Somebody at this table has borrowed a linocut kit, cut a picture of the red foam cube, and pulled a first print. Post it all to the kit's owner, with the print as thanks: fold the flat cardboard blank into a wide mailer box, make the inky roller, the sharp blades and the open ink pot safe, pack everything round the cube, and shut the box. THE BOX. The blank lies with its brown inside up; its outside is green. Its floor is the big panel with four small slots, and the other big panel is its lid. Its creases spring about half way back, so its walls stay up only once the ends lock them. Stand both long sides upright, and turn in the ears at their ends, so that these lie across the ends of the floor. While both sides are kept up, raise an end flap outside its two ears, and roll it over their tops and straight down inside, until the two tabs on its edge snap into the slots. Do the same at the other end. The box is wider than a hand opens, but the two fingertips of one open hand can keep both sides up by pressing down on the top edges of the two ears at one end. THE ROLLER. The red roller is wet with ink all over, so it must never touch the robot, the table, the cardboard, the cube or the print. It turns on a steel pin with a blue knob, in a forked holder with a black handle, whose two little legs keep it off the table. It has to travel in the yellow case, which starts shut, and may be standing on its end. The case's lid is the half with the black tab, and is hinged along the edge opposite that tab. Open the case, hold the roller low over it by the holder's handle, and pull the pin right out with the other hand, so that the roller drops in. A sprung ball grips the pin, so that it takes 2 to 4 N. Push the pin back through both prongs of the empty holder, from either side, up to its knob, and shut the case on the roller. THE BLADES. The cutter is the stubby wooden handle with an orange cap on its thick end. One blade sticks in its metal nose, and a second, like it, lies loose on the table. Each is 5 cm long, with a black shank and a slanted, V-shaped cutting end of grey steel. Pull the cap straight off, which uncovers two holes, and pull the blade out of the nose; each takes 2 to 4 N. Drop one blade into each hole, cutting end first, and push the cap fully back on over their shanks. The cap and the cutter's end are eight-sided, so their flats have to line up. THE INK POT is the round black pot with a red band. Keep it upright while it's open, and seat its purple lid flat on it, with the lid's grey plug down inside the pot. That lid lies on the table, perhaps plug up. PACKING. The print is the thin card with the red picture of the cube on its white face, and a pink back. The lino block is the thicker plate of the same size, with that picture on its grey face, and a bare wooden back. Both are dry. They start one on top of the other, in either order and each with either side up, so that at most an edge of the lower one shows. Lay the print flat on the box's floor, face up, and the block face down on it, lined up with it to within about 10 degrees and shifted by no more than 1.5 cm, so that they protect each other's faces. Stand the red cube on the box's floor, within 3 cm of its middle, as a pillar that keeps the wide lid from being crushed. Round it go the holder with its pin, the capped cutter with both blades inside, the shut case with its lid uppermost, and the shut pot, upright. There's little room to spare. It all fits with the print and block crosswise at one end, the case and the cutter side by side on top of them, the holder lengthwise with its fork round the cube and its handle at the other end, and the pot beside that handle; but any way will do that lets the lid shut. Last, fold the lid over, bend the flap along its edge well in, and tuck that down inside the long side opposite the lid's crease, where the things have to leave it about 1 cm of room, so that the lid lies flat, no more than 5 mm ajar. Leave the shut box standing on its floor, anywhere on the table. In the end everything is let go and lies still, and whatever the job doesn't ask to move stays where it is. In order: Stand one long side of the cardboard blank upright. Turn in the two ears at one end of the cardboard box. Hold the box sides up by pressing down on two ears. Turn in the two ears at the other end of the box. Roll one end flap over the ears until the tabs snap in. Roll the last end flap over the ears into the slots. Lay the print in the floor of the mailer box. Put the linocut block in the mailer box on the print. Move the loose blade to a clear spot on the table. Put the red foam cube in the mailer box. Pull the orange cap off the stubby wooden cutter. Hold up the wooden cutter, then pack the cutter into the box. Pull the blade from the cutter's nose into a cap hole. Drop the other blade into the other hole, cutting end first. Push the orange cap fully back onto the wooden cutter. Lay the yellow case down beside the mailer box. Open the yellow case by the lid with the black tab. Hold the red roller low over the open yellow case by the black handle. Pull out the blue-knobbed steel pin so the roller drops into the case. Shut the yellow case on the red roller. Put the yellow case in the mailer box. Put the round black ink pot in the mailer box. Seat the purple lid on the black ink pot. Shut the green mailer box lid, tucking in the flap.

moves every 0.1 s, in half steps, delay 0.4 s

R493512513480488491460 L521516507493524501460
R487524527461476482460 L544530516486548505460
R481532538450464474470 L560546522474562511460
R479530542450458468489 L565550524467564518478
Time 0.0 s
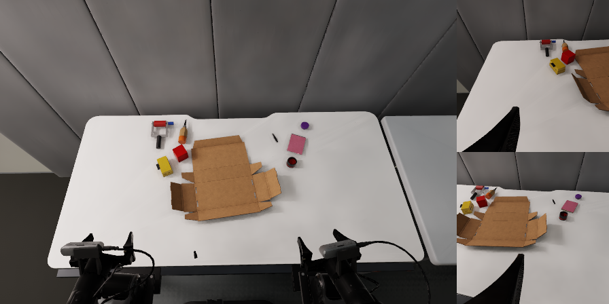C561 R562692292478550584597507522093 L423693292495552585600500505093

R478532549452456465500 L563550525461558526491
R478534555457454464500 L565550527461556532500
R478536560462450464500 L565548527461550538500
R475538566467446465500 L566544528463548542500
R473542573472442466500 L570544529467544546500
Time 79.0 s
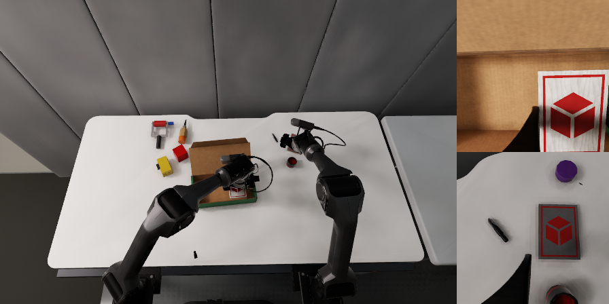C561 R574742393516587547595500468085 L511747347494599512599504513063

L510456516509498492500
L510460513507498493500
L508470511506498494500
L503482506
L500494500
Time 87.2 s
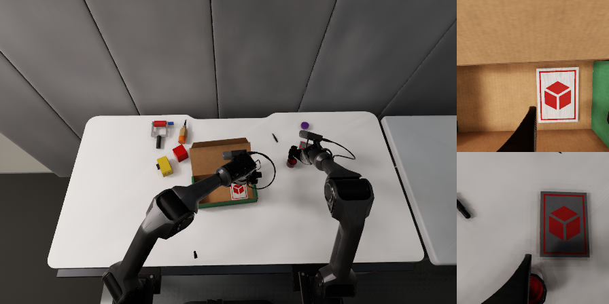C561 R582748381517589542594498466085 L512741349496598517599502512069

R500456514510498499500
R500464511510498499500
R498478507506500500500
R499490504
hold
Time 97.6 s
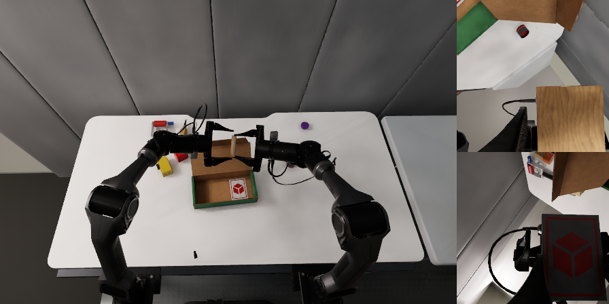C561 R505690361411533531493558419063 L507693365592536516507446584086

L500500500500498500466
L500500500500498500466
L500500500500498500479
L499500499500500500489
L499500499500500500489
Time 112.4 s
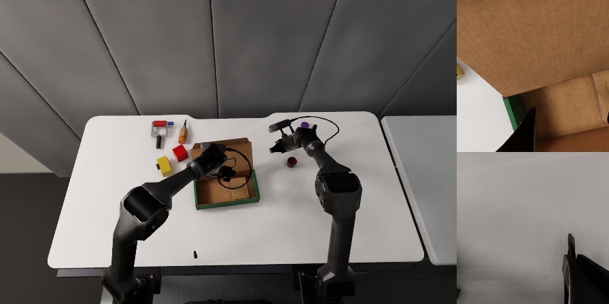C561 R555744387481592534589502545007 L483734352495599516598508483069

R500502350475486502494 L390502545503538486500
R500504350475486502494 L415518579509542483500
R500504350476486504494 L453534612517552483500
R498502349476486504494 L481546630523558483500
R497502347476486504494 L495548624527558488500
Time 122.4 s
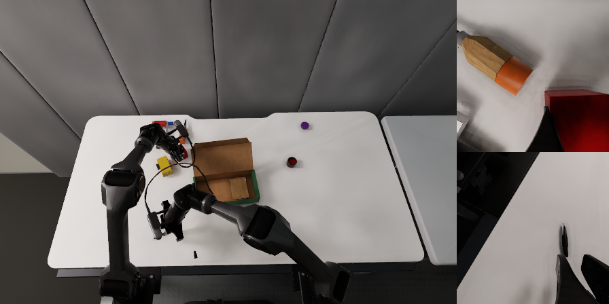C561 R450745310458588476456503590020 L451752387527594519557500418042

R635484542495528486500 L506410417489444505500
R637484540496530487500 L506432391483444505500
R638484539496532487500 L505448378482444507500
R637484538496534490500 L502454376486444508500
R635484539497536491500 L501454374490446510500
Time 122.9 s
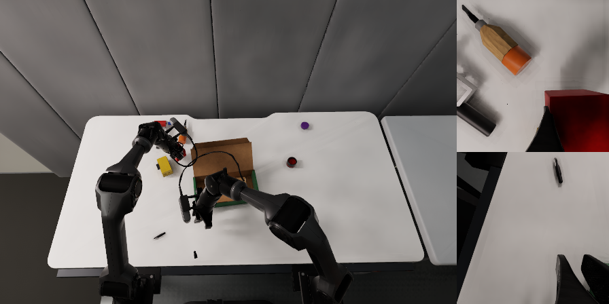C561 R478739320464591480475512596020 L451740379519596521574499433042

R635484539499538493500 L506454377496450507500
R635484539502540493500 L511456379500454506500
R637484540502540493500 L548474409504462504500
R637482540503542494500 L583492442507470504500
R637482540504544496500 L608512485508472503500
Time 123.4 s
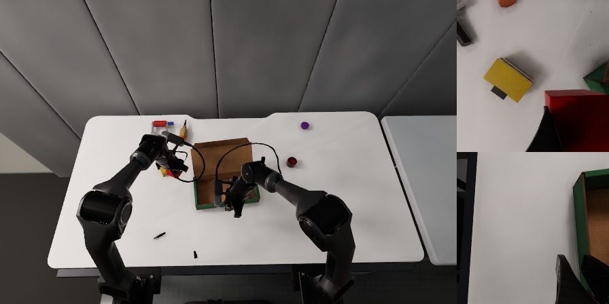C561 R506734328465593487500514599020 L452729353506599515594500465042

R637482538506544494500 L616524510510470502500
R634482538506544494500 L620532529513466499500
R634482538509546494500 L622532535517464497500
R635482536509546494500 L613526533520464495500
R635482536509544494500 L601522530520466492500
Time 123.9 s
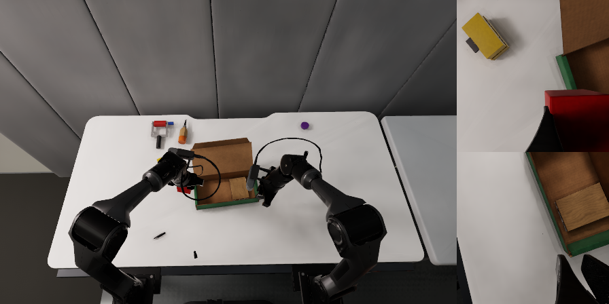C561 R534728338466594501530511595020 L468728342498598519599505486042

R623484532509538494500 L576514524517474492500
R610486530509534494500 L556510518513482493500
R580488525507526496500 L531502512509490494500
R559490521506518497500 L517498509504496496500
R532494513504510499500 L510496504
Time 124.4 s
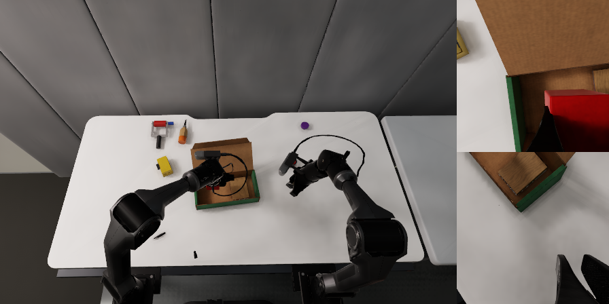C561 R561723345472595516559504581020 L491735348494595529600503509042

R517498509 L508494506
R507502504 L507496504
R504502504 L507496504
R504502504 L507498502
R503502503 L504498501
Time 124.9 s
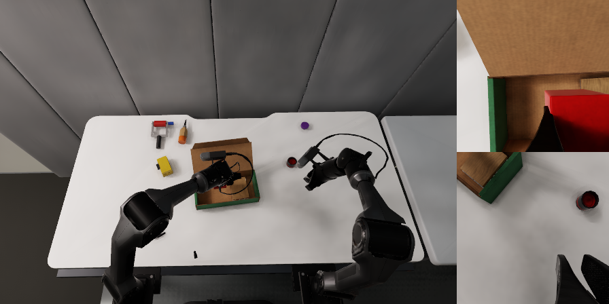C561 R572721348475594522568501573020 L494736350494595531599502514042

R503502503
R503502503
hold
hold
hold
hold
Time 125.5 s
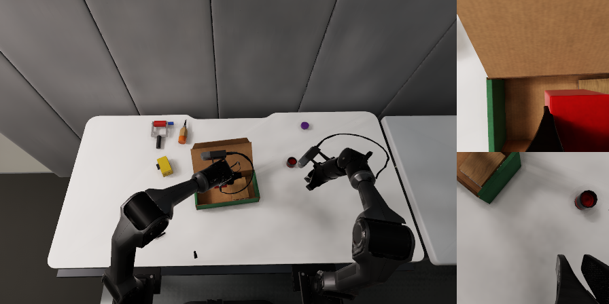C561 R573721349475594523569500573020 L494736350494595532599501514042

hold
L501524499
L504544499501498501500
L506542497
L503546494
L503542494
L501542496
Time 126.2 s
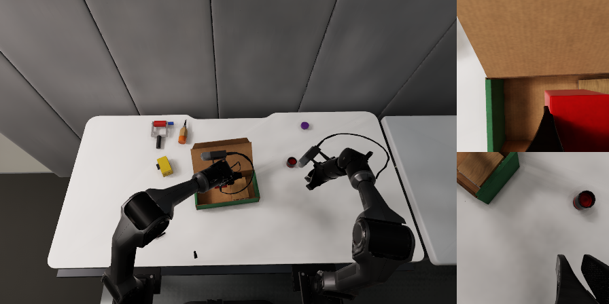C561 R573721349476594523569500573020 L495738350494594532599501515042

L501538496
L500526494
L500520494
L499520496501502501500
L499524496
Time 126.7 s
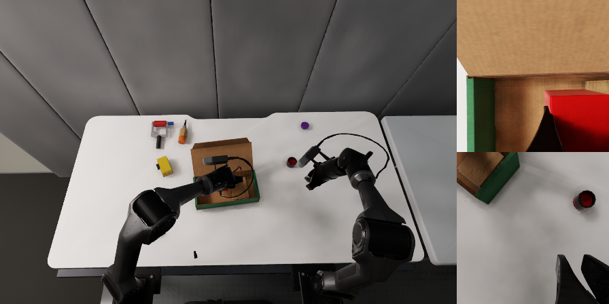C561 R573721349476594523569500573020 L496746350493594533599502515042

L499524493
L499522493
L499520493
L499516496
L496510496
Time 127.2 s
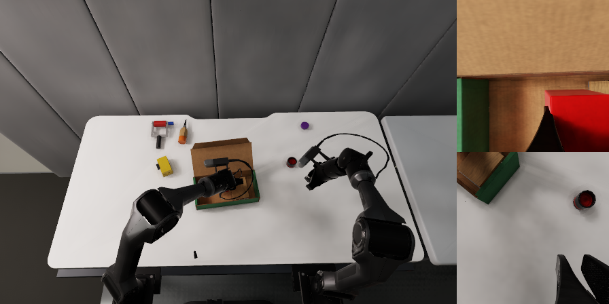C561 R573721349476594523569500573020 L496749350493594534599502515042

L496508496
L496506496
L496506496
L496506496
L496504496
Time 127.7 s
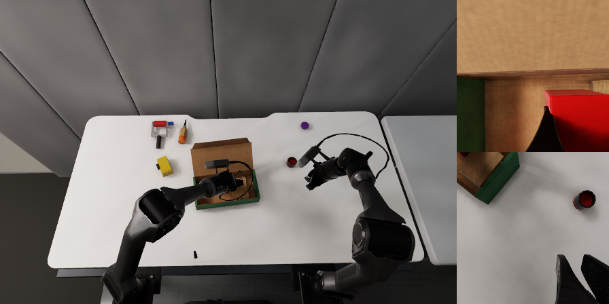C561 R573721349476594523569500573020 L496751350493594534599502515042

L497504497
hold
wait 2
L500498500500500500512
L500498500500500500512
L500500500500500500507
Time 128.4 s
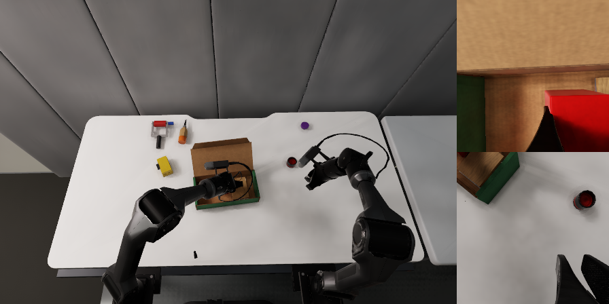C561 R573721349476594523569500573020 L496752349493594533599502514042

hold
hold
hold
L500452500506506492500
L501404501513510485500
